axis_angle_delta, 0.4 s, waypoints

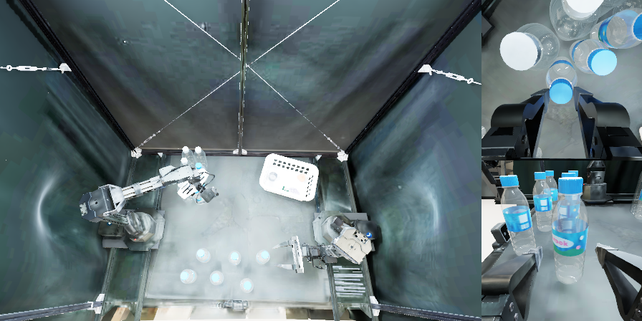R -126 -164 101, -9 100 0, 100 9 1, 63. L 151 203 176, 2 1 -100, 77 -64 1, 27. Camera -230 13 1252, 45 -1 -90, 1 -100 2

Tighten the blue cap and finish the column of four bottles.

right position: 0.2 1.4 -0.1; rotation: -0.55 -0.83 0.09 0.6; gripper: 6.3
left position: -0.1 0.0 0.0; rotation: 0.36 0.34 -0.87 0.2; gripper: 4.7
